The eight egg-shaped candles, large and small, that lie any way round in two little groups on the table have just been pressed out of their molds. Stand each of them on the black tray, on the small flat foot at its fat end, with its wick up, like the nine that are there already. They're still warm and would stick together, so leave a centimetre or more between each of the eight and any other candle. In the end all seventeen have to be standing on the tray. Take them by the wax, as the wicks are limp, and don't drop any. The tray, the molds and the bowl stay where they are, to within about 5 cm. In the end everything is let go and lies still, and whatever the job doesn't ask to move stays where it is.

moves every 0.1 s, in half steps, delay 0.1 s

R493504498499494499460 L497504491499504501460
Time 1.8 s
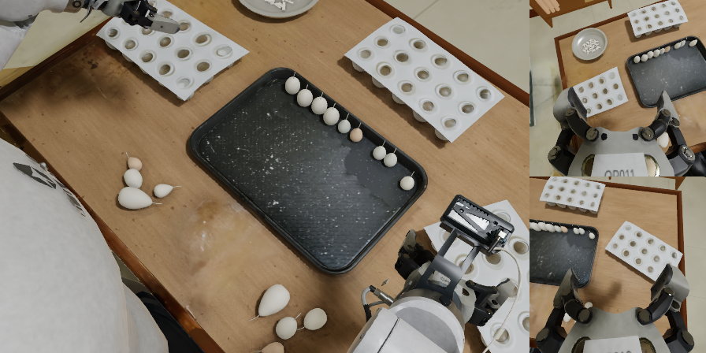C562 R564660306551558564579498439126e483656212 L461648411572556541547504412126e370641328

R485506496500488497460 L495510486497508503460
R478512488499480496460 L490516479497514506460
R472516485496474493460 L488520473496518510460
R471520484494468491460 L484526469493522513464
R468520484493464493464 L485526467493524513480
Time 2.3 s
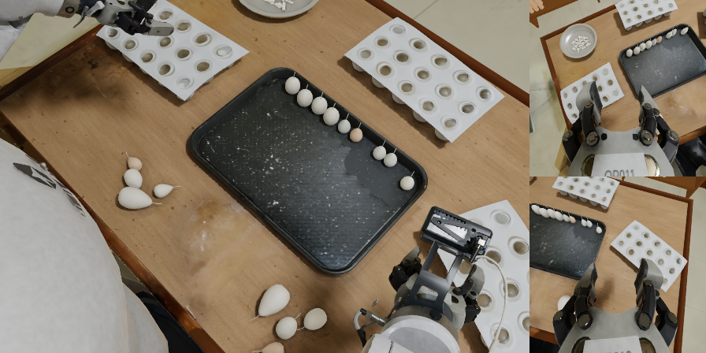C562 R558662305541557571589494454060e483654205 L460651405574561530536502407060e368640329

R471522481490464493479 L484526469491524514494
R469524483490464493491 L484526466491524514500
R469524483487464493500 L484526469491522517500
R469524483487464493500 L485528467491522517500e463462542
R469522483486466491500 L486526469491522517500e458452549
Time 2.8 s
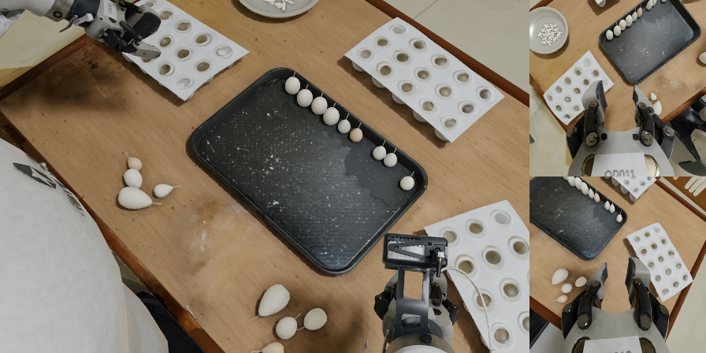C562 R548668301517561577598484491031e490648193 L456658395569572506512497401047e361634336

R468524484485466493500 L482530464488522520500
R466522485485464493500 L484530466490520521500
R466522485482466493500e560462467 L486526469491518520500e479450551
R468520487482466490500e568454467 L486524466490518521500e478440558
R468522487480466488500 L481530466491518525500
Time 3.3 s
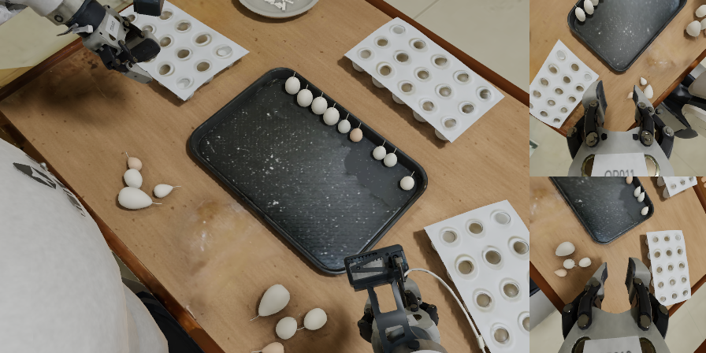C562 R540673297499572569594478525031e502641187 L452665386555582487496487401047e355623348

R465524487479466490500 L485528467493516527500
R466520488480466488500e567452488 L488526467494514525500e508460548
R466520488482468487500e571446490 L489524469495514524500e508456548
R466522485479468487500 L482528467497514528500
R465522487479468484500 L485526467498510530500
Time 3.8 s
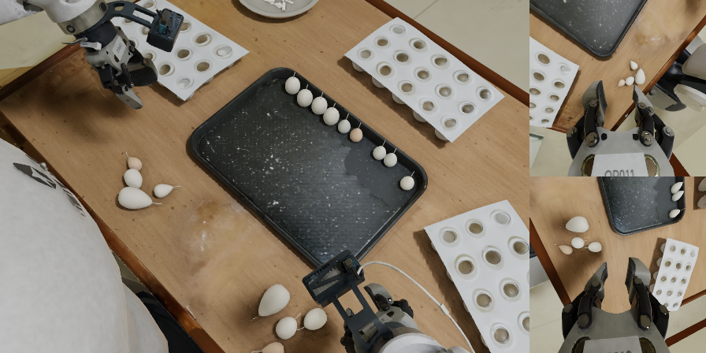C562 R531679293489584553580476555031e517631185 L448672377532592476487479403047e357615358

R465518490480470483500e546472516 L489524466500508528500e528486532
R465518490480470483500e548470518 L493524465502508525500e528484532
R466520485479468481500 L485526467507510527500
R465520490482468481500 L488524467509508527500
R465518492485470481500 L491524464509508527500e538462544
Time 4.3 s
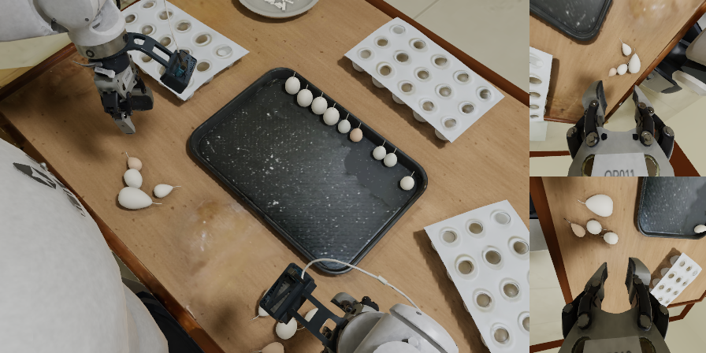C562 R524685289492594533558477578031e525628190 L445678368507597478488479403047e365611365

R463518491485470479500e525494526 L486526469514508526500e542458546
R465518490486470477500e528490529 L485526470517508526500
R466520488486470477500 L485526467517508526500
R465522490486470477500 L489526466517510523500e565468535
R461522491488468479500e509508530 L488526467519510523500
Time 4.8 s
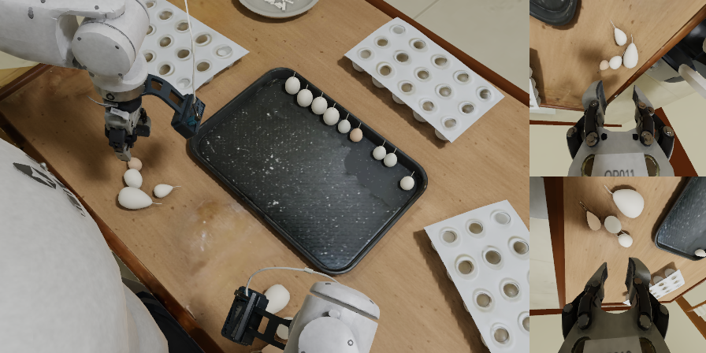C562 R517690286505598521534479592031e528629196 L442684361485598490487488402047e376605373

R462522490490468479500e518498530 L488526470521510522500
R468522490490468476500 L488526467521512519500
R465524490492468477500 L486528472522512520500e596474516
R466522491493468479500 L489526474522512520500e603476509
R472520488492470480500e551462562 L490524484522512517500
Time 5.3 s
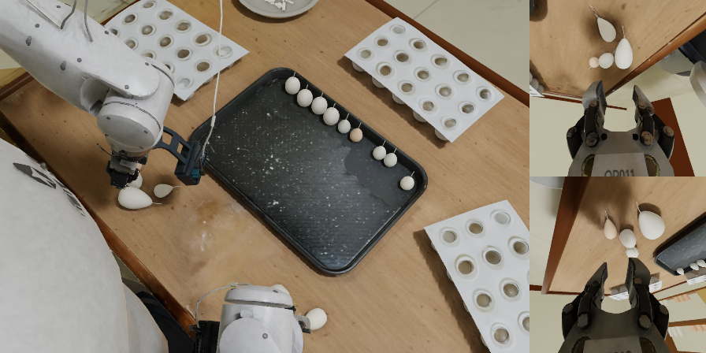C562 R508696283522596516501484599031e532629205 L438692352466593512480505402047e397599378

R486512494495478486500 L492514491514508512500
R494510497497478486500 L494512491514508509500
R492512497499478484500 L497514494517508509500e572486488
R487514493497478486500e526474553 L497514491515510510500
R494512497497478486500 L497512500514508509500
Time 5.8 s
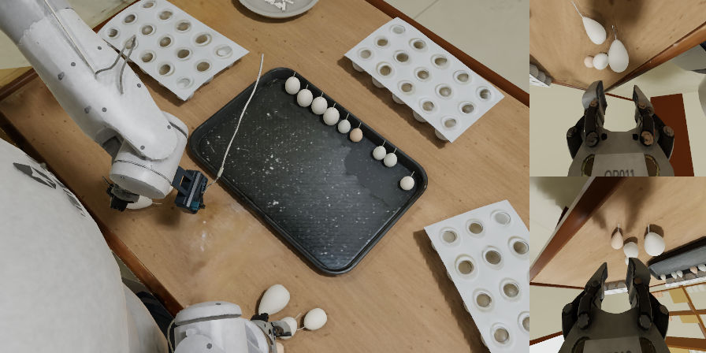C562 R504699282531593519480487597031e539624217 L437696349459587527472516405047e415597376

R499510499499478487500 L497512497514508509500
R496510499499480487500 L499510499514508509500e561490477
R496512496499484490500e511484540 L500510500513508507500
R500510500500484492500 L503510506513506504500
R501506499499492496500 L500506503506502503500
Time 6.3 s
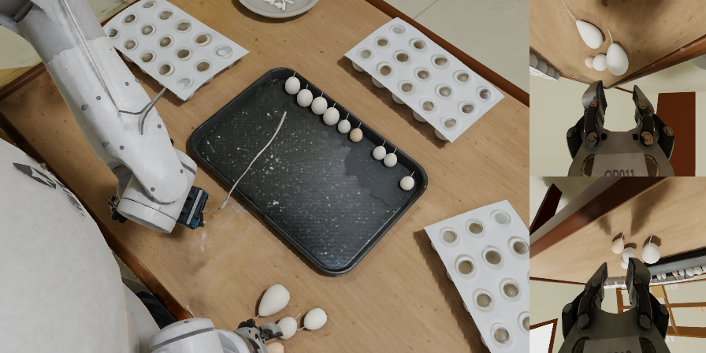C562 R504702282536590524463490592031e542621225 L437699348456581539466525409047e427597372

Re503496511 Le514490495
Le511490497
L504498504
hold
hold
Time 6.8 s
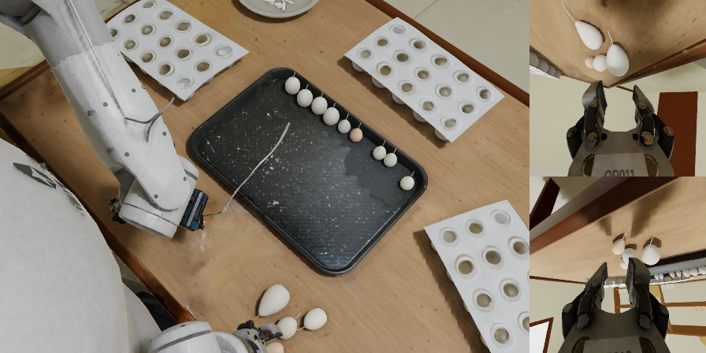C562 R504702282537590524462491592031e543620227 L436699348455580539465524410047e430596370

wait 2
R500506500 L501506501
R499512501 L503512503
R499512501500498497500e504488533 L501514501500498500500
R497512500e506484541 L500514500e524484490
R503512503 L500514500500498497500e530480488
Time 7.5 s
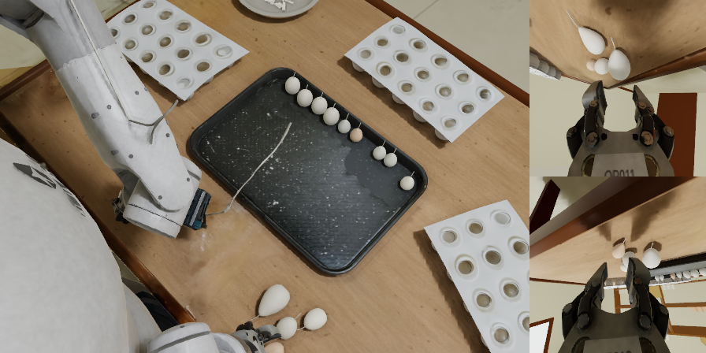C562 R503704283537590524462491592031e543619231 L437702348454581537467524409047e431597370

R504512501 L504508510
R501512501e502486531 L500510508
R499512501e502484540 L501512504
R503510503 L499512501e526488486
R503512500 L499514501e531484484
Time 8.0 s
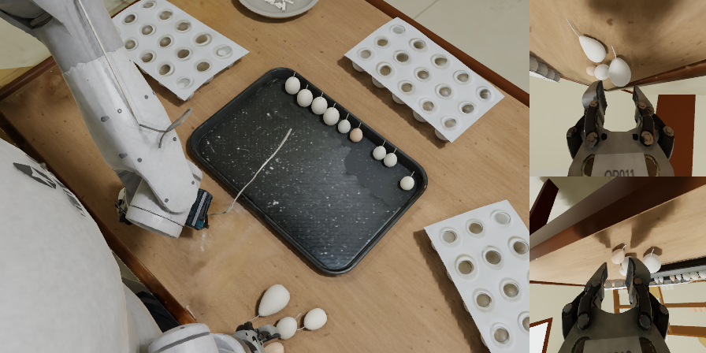C562 R503707283537590524462491592031e543616237 L437704349456581538468525409047e434595368

R500512500 L504510510
R499512501e498494524 L501510507
R497514500e497492528 L500512503
R503512503 L499514501e514500489
R501512501 L499514501e516496488
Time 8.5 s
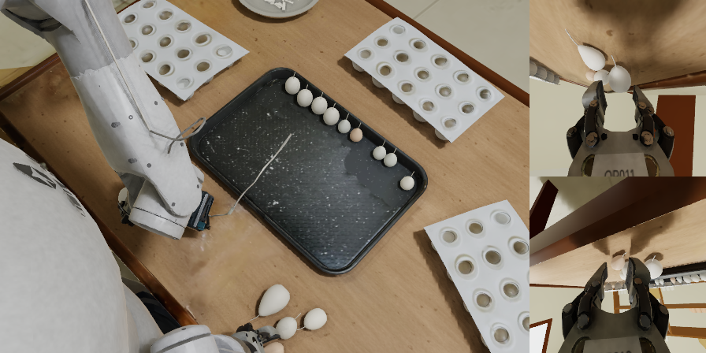C562 R503711283537590524462492592031e543616241 L437707350456581538468525409047e438594365

R499510501 L503510506
R497510500 L501508504
R499506499500498500495 L500506500499500501495
R499504499500498500495e498494516 L499504499499500501495
R499502499500500500492e500494517 L499502499500500500492
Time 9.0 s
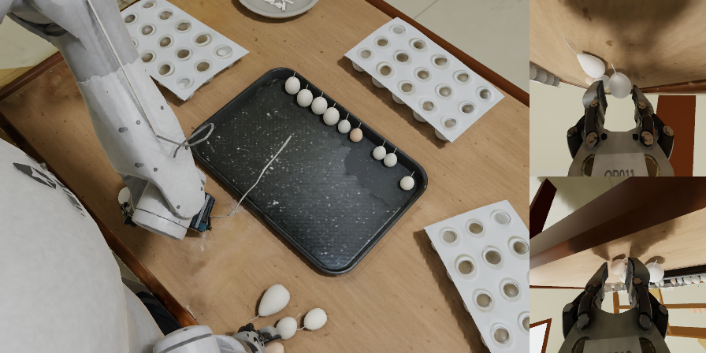C562 R503712283537590524461491592027e542616242 L438709351456581539467526409043e440594364

R501500501499500499492 L497500497500500500492e509494494
R500500500500500500492 L497500497499500501492e509494494
R500500500500500500492 L499500501500502500492
R500500500500500500495 L499500499500500500495
R500500500500500500495 L499500499500500500495
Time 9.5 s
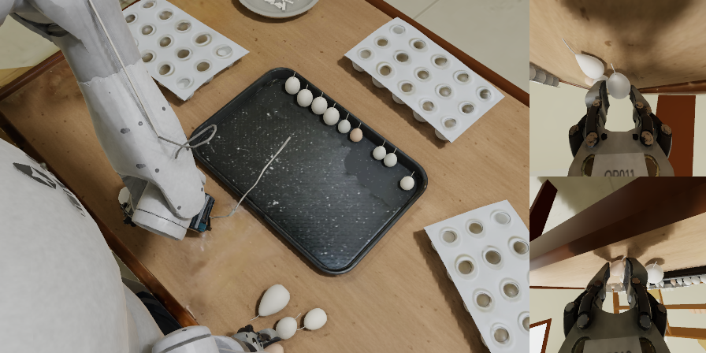C562 R503712283537590524461492592023e542615244 L438709351456581539467526409037e441593363

R500500500500500500506 L499500499500500500506
R501484501 L501488499
R503470503 L503476500
R504452516504502504500 L515466507499498496500
R508442526507506507500 L524460516496496490500
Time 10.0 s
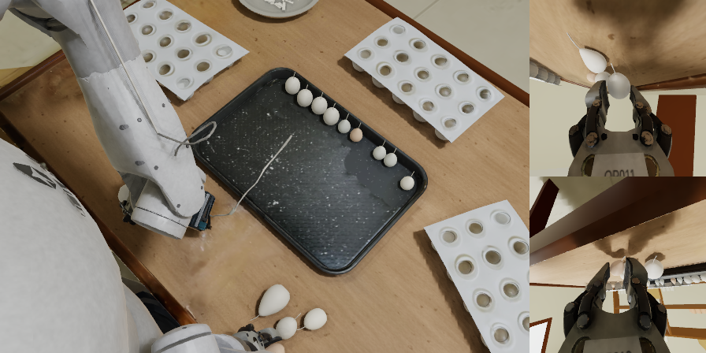C562 R504708284537590524462491592023e544612242 L439705352456581539467526409037e440590365

R514442543514510514500e523446483 L535464525495496480500
R515446553517514520500e524442473 L541470527495494474500
R523450561519518523500 L543476530493492470500
R524456565522520526500 L548480532493492467500
R527462568522520526500 L548484535495492466500
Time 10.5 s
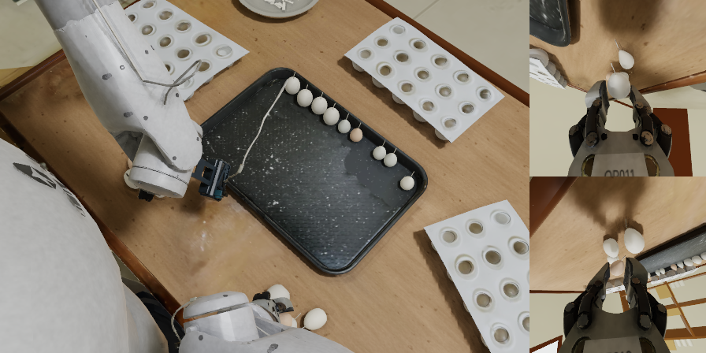C562 R507696296522592532479473594023e549602235 L450699359475591532479527406037e431581373

R529468570522520526500 L548486535496492465500
R531474573522522526500 L545490535498492466500
R531478573521522524500 L545492535498492466500
R530482571521522524500 L545492535499492465500
R529486570522520526500e497516480 L543494536499492465500
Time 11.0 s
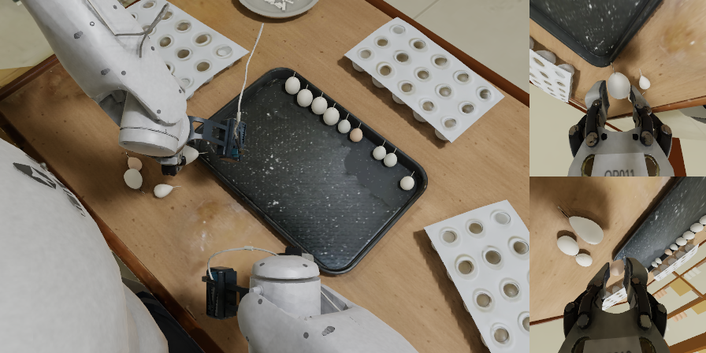C562 R513689314507588547505453588023e550599228 L463696369504595530494531405037e418579379

R527492568521520527500e495522486 L543498533501492466500
R530496568519522526500 L543500533502490467500e449530511
R529500570519522526500 L543502536503490466500e452538508
R526502570521520527500 L543502536503488466500
R516504540510512516500 L521502522502492482500
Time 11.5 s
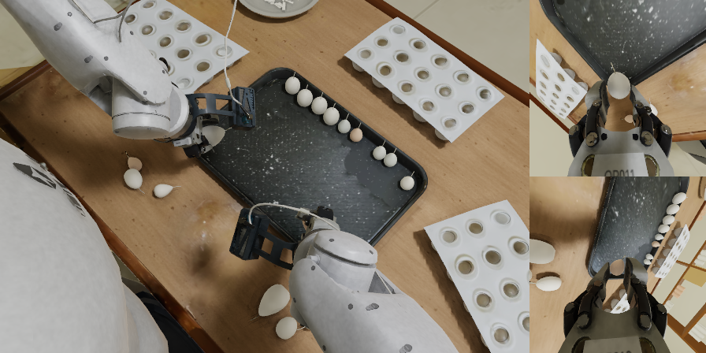C562 R519688332496578563533442574023e549603227 L476696377531589534511532406037e407584381

R518506538510512516500 L524504522502492482500
R516506557518516524500 L539504532505490470500
R527512565519522526500 L542506540506488469500
R527516565518522527500 L540508539506486469500
R515512538510512516500e487534510 L522506523503490483500e482538493
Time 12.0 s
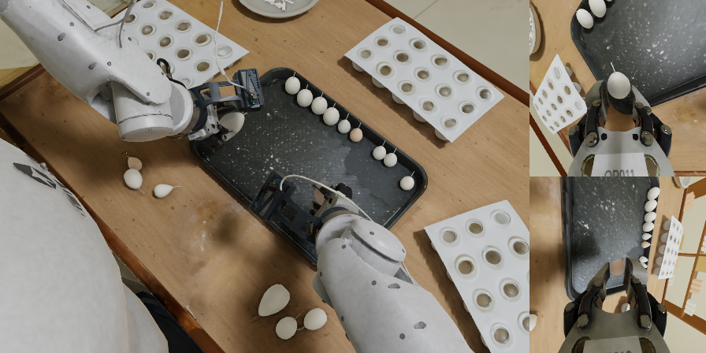C562 R524689346491567574556442559023e547610231 L487696385549577541527532409037e403592380

R516514537511512514500e483536511 L519510523503490483500e482542490
R518518555518518524500 L536508532503486472500
R516516537510512516500 L521508524503490483500
R515520536510512516500 L524512519503490483500
R518522553518518524500 L539510529505486473500
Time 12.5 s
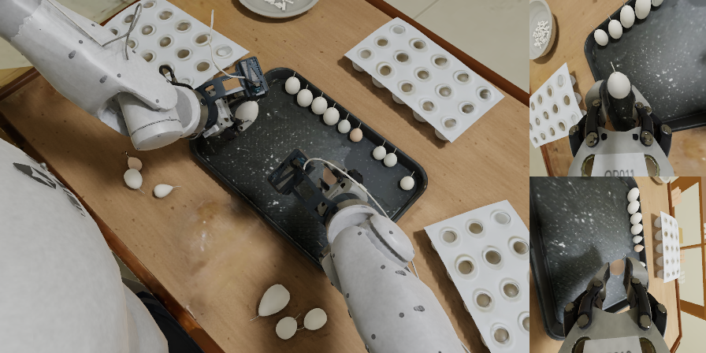C562 R528692357490556582570445546023e542618237 L494697391558566548540529413037e402603377

R520534555518522527500 L538518533505480470500
R519536546517520526500 L531518529505480473500
R514524526510512516500 L518514516502488484500
R511524517508512514500 L513516513502488484500e499546470
R510522521512514519500 L517512517503486480500e501552463
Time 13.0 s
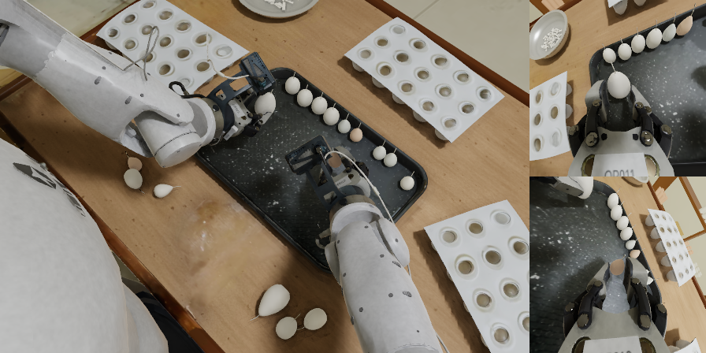C562 R532698368493542590585456527023e534627244 L502700398563550559556523421037e404615370

R505526517511512517500 L513518510500486483500
R505524511510512516500 L508514509500488486500
R506522509508512514500 L507512507500488486500
R501520504508510511500 L504514507500490489500
R503516503507508510500 L503514506499492490500
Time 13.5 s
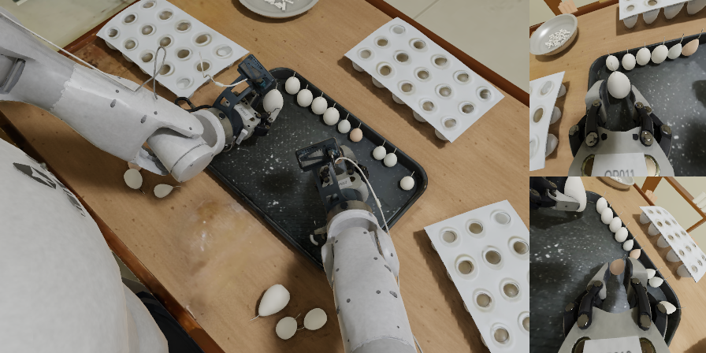C562 R533702371497532595593465515023e528633248 L504703400563541566567515427037e405624363

R501512501504504507500 L501508504499494493500
R501512501504504507500 L500508503500494494500
R500514500506506509500 L501508501499494493500
R499516499503506509500 L500512500499494493500
R499510499 L499508501
